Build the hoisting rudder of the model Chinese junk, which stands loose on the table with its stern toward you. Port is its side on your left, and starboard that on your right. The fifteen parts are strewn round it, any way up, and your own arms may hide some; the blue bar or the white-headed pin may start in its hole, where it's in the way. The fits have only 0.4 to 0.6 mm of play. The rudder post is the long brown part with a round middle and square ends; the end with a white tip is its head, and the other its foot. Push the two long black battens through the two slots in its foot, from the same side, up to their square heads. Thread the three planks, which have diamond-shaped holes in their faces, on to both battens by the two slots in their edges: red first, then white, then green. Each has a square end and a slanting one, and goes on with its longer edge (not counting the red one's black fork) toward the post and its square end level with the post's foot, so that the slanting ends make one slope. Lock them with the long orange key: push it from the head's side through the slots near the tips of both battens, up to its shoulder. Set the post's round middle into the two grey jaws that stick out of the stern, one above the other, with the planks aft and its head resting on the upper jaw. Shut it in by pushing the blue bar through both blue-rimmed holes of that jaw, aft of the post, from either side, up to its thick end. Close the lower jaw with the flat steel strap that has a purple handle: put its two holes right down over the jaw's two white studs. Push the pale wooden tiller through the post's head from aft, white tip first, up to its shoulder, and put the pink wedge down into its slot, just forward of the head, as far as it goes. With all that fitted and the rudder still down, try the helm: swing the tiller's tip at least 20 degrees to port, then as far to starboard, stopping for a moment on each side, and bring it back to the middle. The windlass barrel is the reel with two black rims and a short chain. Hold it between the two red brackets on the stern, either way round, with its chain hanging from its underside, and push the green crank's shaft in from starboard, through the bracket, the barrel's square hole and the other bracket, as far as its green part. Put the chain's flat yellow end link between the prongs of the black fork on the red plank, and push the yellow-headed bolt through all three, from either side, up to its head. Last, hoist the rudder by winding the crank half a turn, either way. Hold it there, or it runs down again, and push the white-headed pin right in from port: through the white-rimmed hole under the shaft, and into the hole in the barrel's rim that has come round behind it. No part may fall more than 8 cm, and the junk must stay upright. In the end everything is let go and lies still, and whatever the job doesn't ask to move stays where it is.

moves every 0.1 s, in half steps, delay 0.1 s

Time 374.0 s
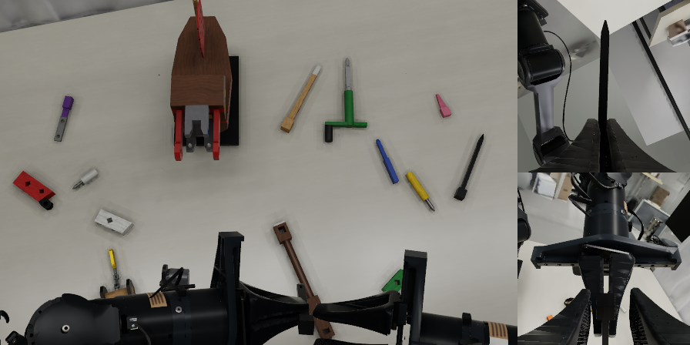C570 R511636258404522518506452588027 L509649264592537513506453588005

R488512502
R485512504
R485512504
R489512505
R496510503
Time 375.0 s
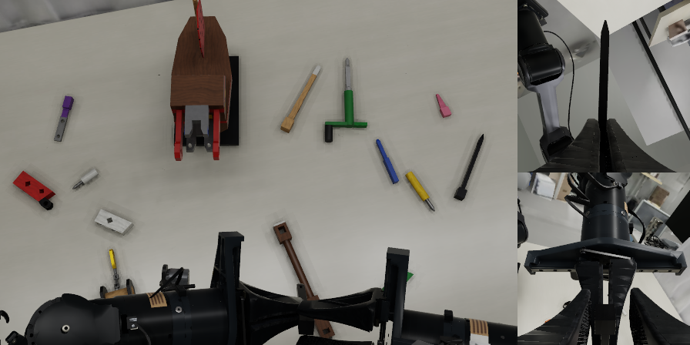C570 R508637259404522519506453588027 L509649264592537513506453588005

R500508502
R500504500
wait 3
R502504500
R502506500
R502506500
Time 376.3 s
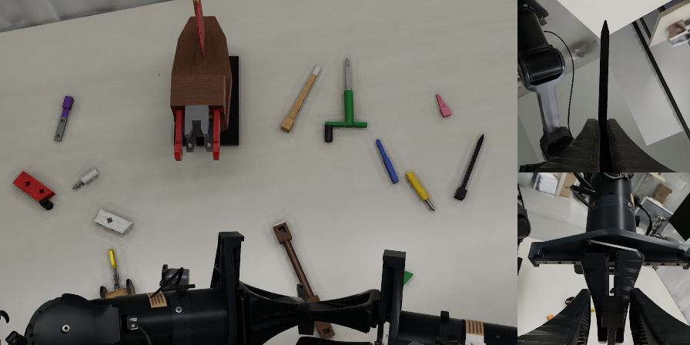C570 R508640259404523518505453588027 L509649264592537513506453588005

R500498502500500500480
R500498500500500500480
R500498500500500500493
R500498498500500500494
R500498498500500500494
hold
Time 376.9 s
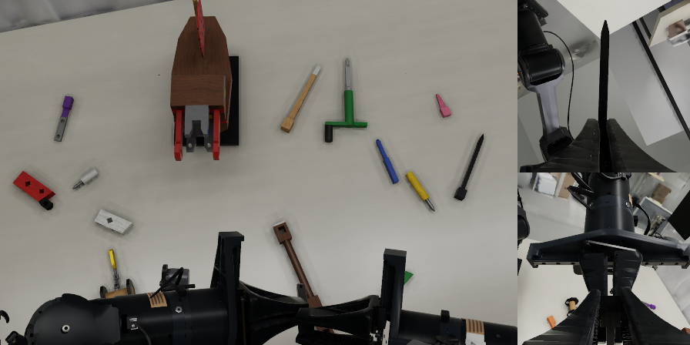C570 R508639259404523518506453588014 L509649264592537513506453588005

hold
hold
hold
hold
L500500500500500500514
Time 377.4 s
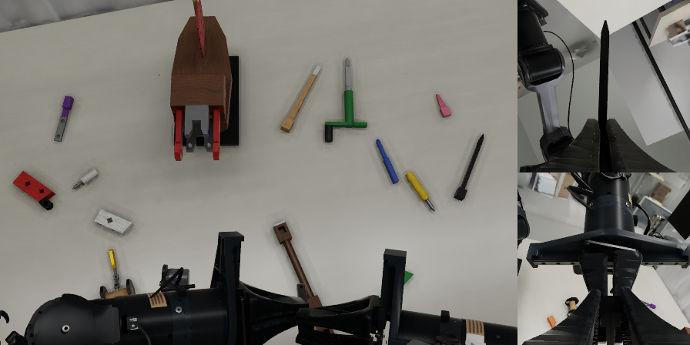C570 R508639259404523519506454588014 L509649264592537513506454588005

L500500500500500500508
hold
hold
hold
hold
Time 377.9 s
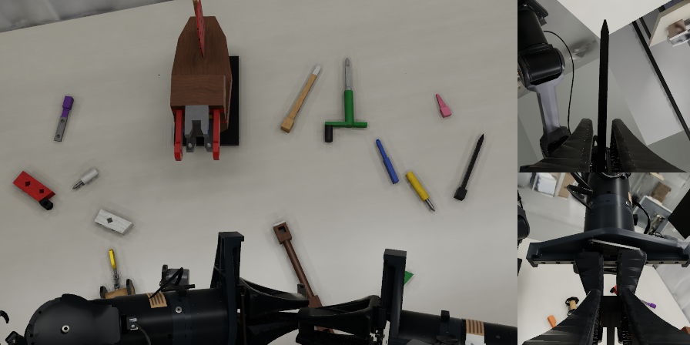C570 R508640259405523519506454588014 L509649264592537513506453588013

hold
R501508520488508498490 L490498499
R505516539474516497490 L480494497
R510534564453528492490 L464490497500498502500
R512550578435536489490 L452490494
R517560587427542488490 L443518531515486522500
R520566589425546486490 L438546568529472540500
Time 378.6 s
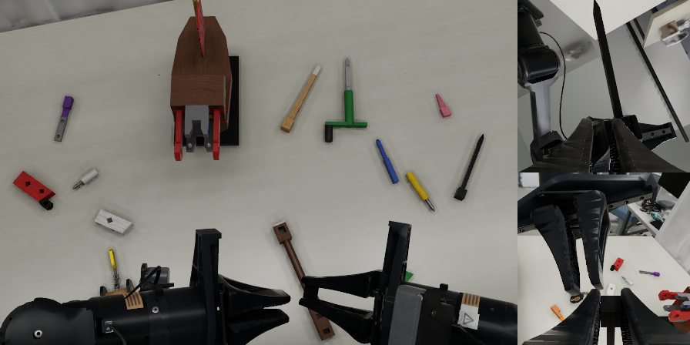C570 R511646271411535529524482595014 L502647265591538517504451587013

R526570590427548486490 L431564596543464556500
R531572589429550487490 L423568609550464561500
R539574588431554489490 L424562603556474564500
R543576588431556489490 L427558597558482564500
R549578585433558489490 L438556591558492566500
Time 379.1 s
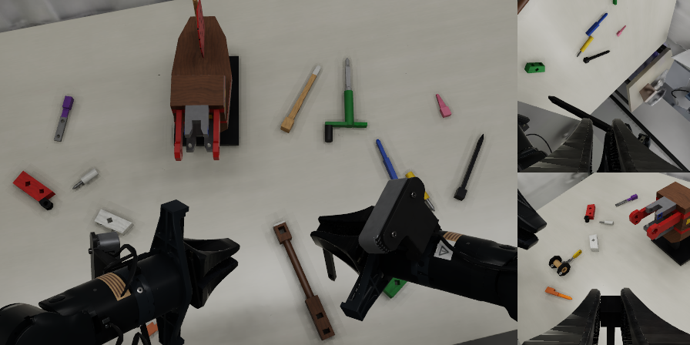C570 R517660290428560535558523578014 L487658285564558551513426566013

R553582584435560489490 L444554585558500566500
R558582578439562490490 L461550578558512564500
R562582577441564488490 L474544571560520562500
R563582571443566488490 L496544560559530560500
R562584567443568490490 L509546554557538560500
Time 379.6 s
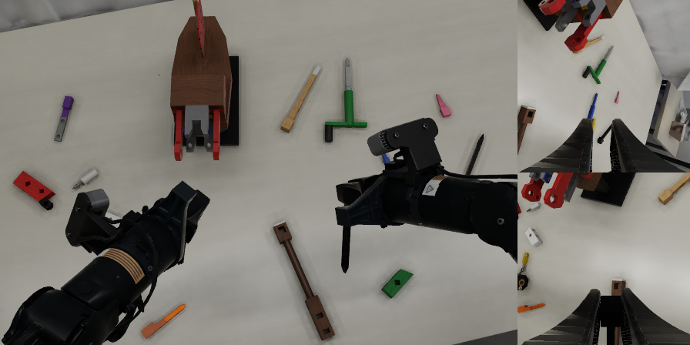C570 R528677307449580533586542530014 L479667301543555572550419531013

R559584558444568493490 L525554540553548557500
R557584554444570495490 L536562531551554555500
R550586547446570495490 L545574514546562550500
R545588542446572495490 L552582503540568548500
R535590537448572495490 L552594487535572543500
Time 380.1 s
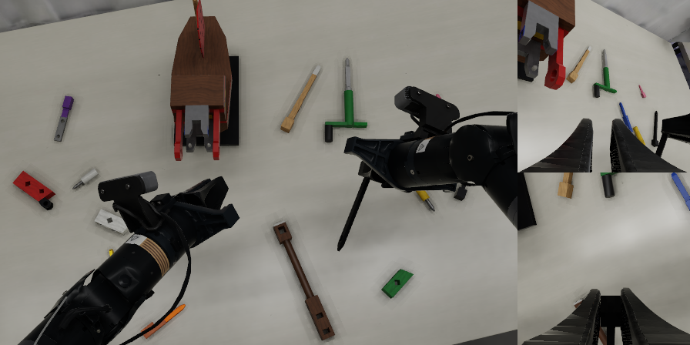C570 R538694318467592520587538469014 L486678308552547571579442480013

R530590532448572495490 L551604479531574540500
R521594527448572495490 L546614474527576538500
R512596520448574497490 L540618471525578538500
R502592512452568496490 L526622483525576542500
R495586505456562496490 L518618498526576544500
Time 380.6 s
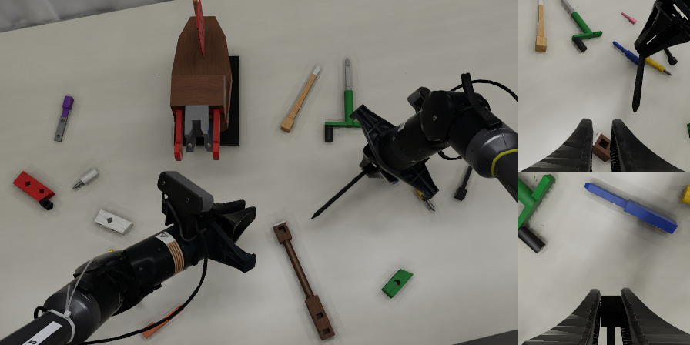C570 R540715326476597500555514418014 L495703304571554544564475427013

R492568501464548495490 L508602517527566542500
R491552495472536496490 L499592524525558542500
R493530493482520498490 L495568520518542535500
R497516492490510499490 L494550513512530528500
R499506492494502499490 L493532505506516519500
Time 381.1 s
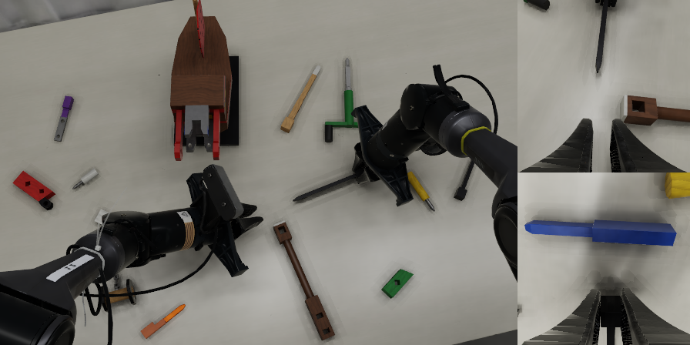C570 R540722327477597493538502407014 L497717308570565529539498408013

R499504492 L494520501503508510500
R499504492 L494514499
R499504492 L494512499
R501504494 L494510497
R501502496 L494512497
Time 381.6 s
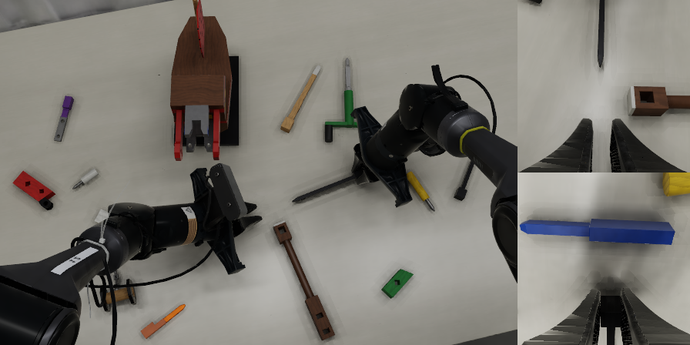C570 R540723326478597492538501407014 L496718309569567528536501407013

L496510497
L496506497
hold
hold
hold
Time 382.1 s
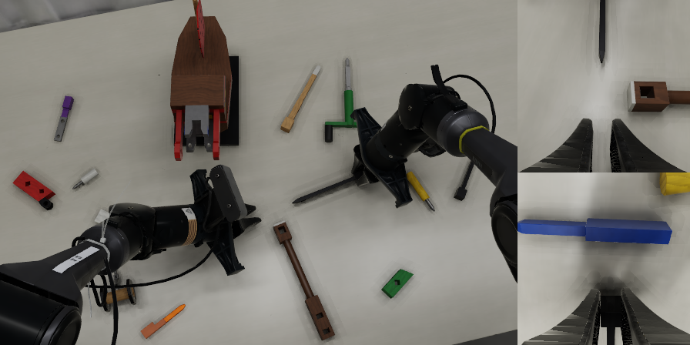C570 R540723326478597491538500408014 L496719309568568527536501407013

L502504500
L504508501
L510512503
L511512506500496500500
L513508508
L515504508
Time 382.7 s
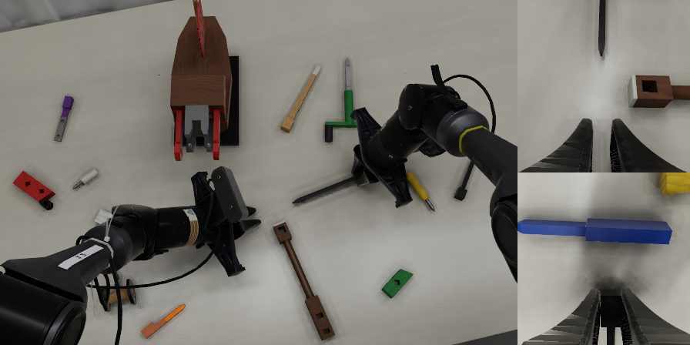C570 R540723326478597491538500408014 L496722309567569527537501407013

L517504508
L515504508
L513502508
L511500508
L509496507
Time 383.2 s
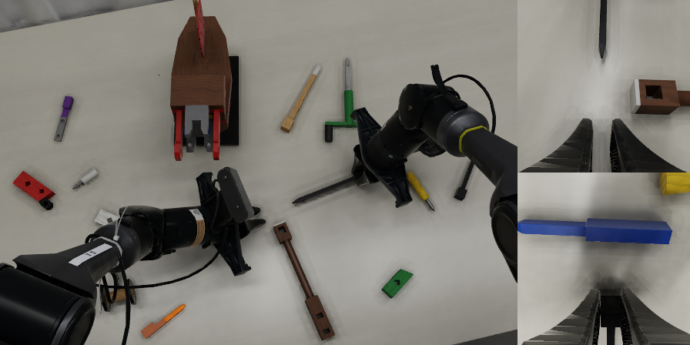C570 R540723326478597491538500408014 L498724309567569527537501407013

L507496505
L505494505
L506496503
L506496503
L506496503
L504496503
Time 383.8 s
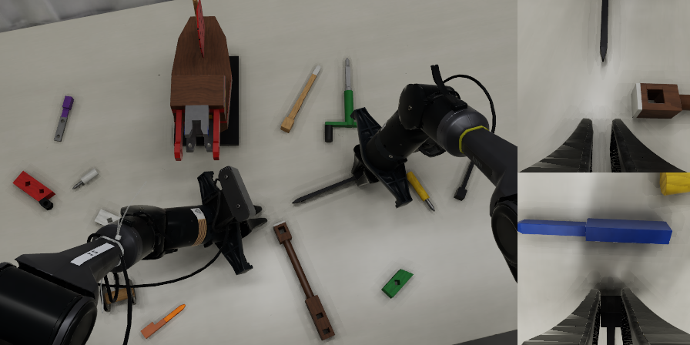C570 R540723326478597491538500408014 L499723310567569528538501407013

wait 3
R494502497
R488502496
R484502496498498502490
R488502498
R486502498
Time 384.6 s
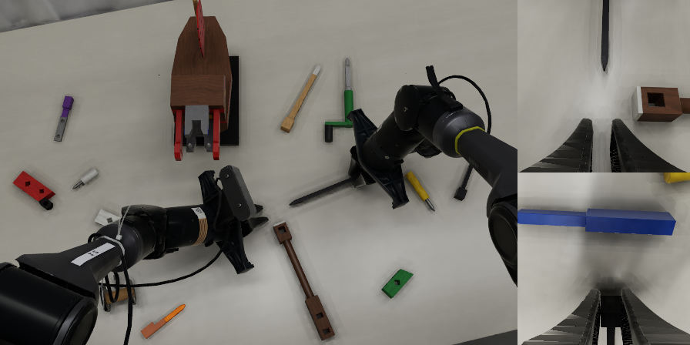C570 R538723325478597490539499408014 L499723310567568528538501407013

R484500496
R486500496
R486500496
R484500496
R488500496
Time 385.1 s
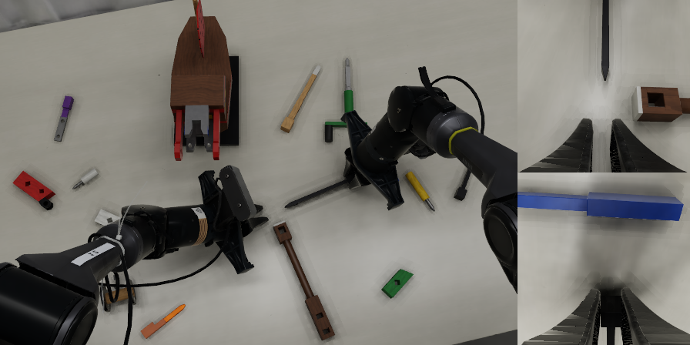C570 R536723324478597489540499408014 L499723310567568528538501407013

R492500499
R496500501
R496500501
hold
hold
hold
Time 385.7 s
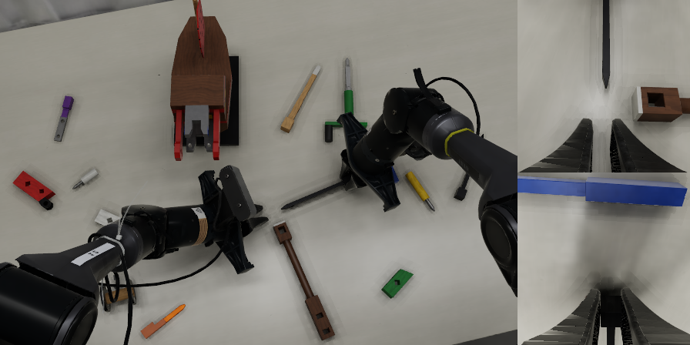C570 R535723324478597489540499408014 L499723310567568528538501407013

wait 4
R498500498
R496500497
R494500497
R494500497
R494500497
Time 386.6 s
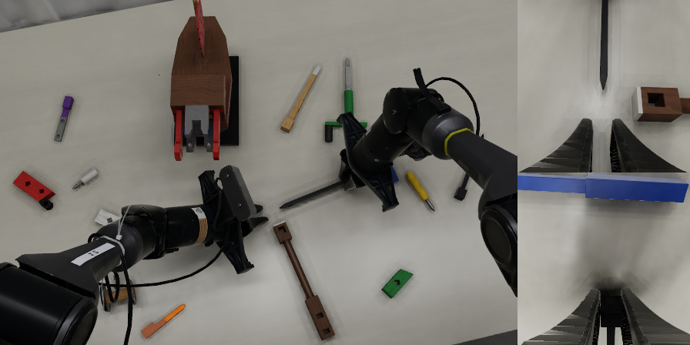C570 R534723324477597489539499408014 L499723310567568528538501407013

R494500497
R492500497
R491500495
R489500494
R487500494
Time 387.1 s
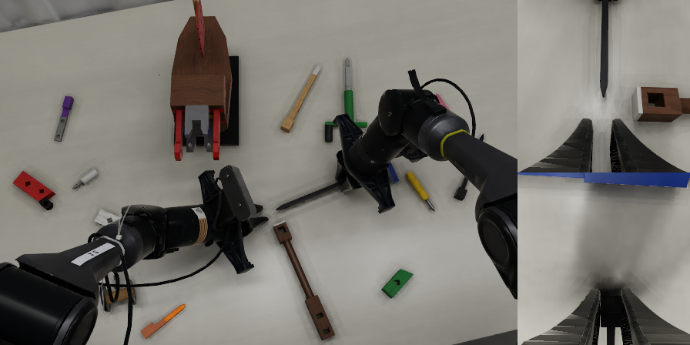C570 R532723323477597489539499408014 L499723310567568528538501407013

R485500492
R485502492
R485502492
R489502492
R493502493
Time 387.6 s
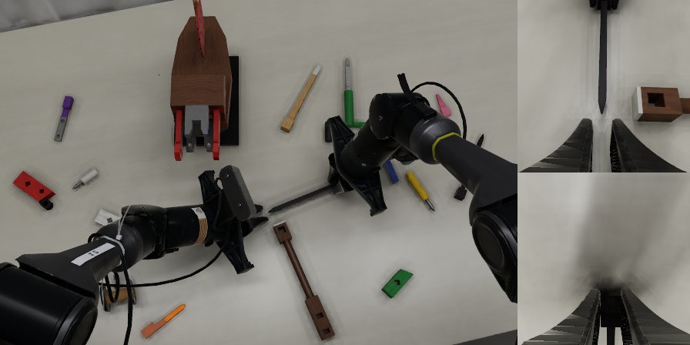C570 R529723322477597489539499408014 L499723310567568528538501407013

R499502496
R501502496
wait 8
R494502499
R490504499500500502490
R484502496
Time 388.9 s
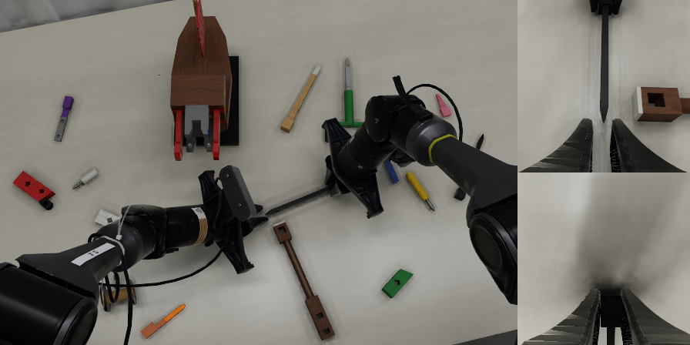C570 R528724322477597489539499408014 L499723310567568528538501407013

R483502494
R481500491
R485500494
R485500494
R485500494
